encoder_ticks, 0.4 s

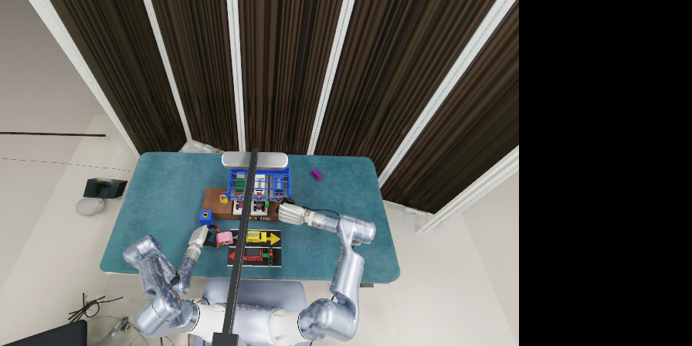R joints 78 -70 -36 -74 -93 88 -42, 462 -125 228, 61 7 -79, -11 99 0, 27, tips -21 97 107, -39 120 132, -34 77 77, -48 82 64, -65 80 58. L joints -51 -93 16 -103 35 92 -11, 364 177 57, 18 -79 -59, 98 21 0, 56, tips -4 90 126, 11 134 149, 13 82 72, 32 78 72, 49 80 66. Camera -93 -35 1273, 56 3 -82, 5 -100 0
2930,1253,1637,1206,985,3049,1565,27,-21,97,107,-39,120,132,-34,77,77,-48,82,64,-65,80,58,1465,985,2227,873,2452,3097,1925,56,-4,90,126,11,134,149,13,82,72,32,78,72,49,80,66

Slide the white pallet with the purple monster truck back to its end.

2972,1299,1635,1035,1000,3024,1464,33,-21,97,106,-39,119,132,-34,77,77,-48,82,64,-65,80,58,1465,985,2227,873,2452,3097,1925,61,-4,91,126,11,134,149,13,82,72,32,78,72,49,80,66
